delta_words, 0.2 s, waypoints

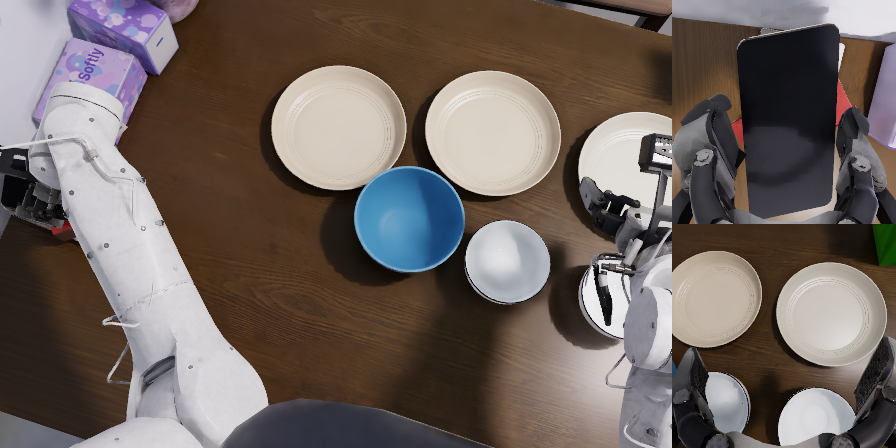R 357 832 290, 11 58 81, 99 2 -15, 120. L -388 942 326, -47 88 8, 18 1 98, 76. Camera 1027, 0 96 28, 100 0 0

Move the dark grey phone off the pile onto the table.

L left 1 up 2 away 1 tipaway 0 close 8
